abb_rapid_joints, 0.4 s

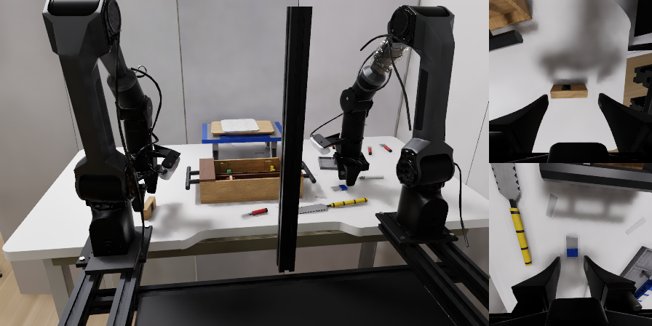R joints 12 99 -42 -3 36 -83, 248 -256 30, -1 0 -100, 99 12 -1, 40. L joints -10 85 -26 0 37 91, 172 276 47, -2 1 -100, -98 20 2, 87. Camera -617 126 475, 91 -10 -40, -11 -99 0
T_ROB_R: MoveAbsJ [11.6,99.4,-41.8,-2.6,36.3,-83.0], vmax, fine, tool0;
T_ROB_R: g_MoveTo 39.7;
T_ROB_L: MoveAbsJ [-10.0,84.8,-26.2,0.3,36.8,90.9], vmax, fine, tool0;
T_ROB_L: g_MoveTo 87.0;

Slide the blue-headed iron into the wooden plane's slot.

T_ROB_R: MoveAbsJ [11.6,101.9,-40.7,-2.9,32.6,-83.0], vmax, fine, tool0;
T_ROB_R: g_MoveTo 40.6;
T_ROB_L: MoveAbsJ [-9.9,88.1,-24.6,-0.1,30.6,90.9], vmax, fine, tool0;
T_ROB_L: g_MoveTo 87.6;
